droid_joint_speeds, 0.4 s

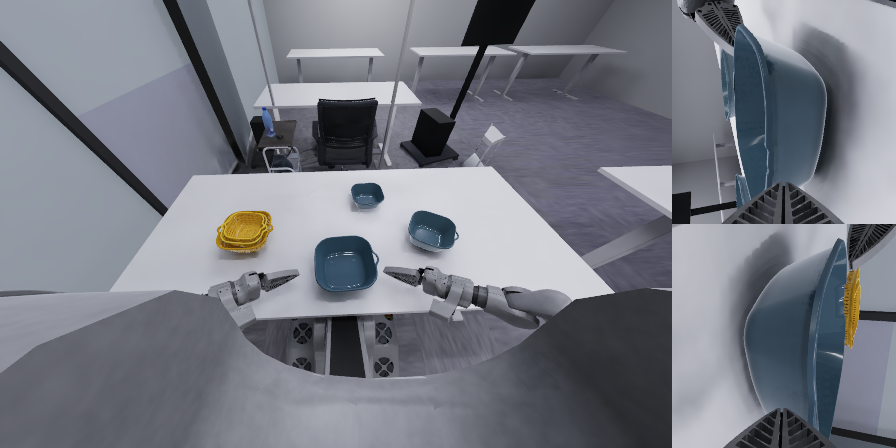R joints -106 -50 2 -95 -87 45 -34, 175 -150 67, 46 83 -31, 9 30 95, 0. L joints 114 46 -12 -99 87 -48 34, 157 165 85, 49 -81 -31, -11 30 -95, 0. Base. Head 0 51. Camera -113 25 672, 63 0 -77, 0 -100 -1

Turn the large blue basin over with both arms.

[0.47, 0.07, -0.34, 0.24, -0.15, 0.08, -0.02, 1.00, -0.23, -0.27, 0.31, 0.02, 0.07, 0.18, -0.24, 1.00, 0.000, 0.000, 0.000, 0.00, 0.00]
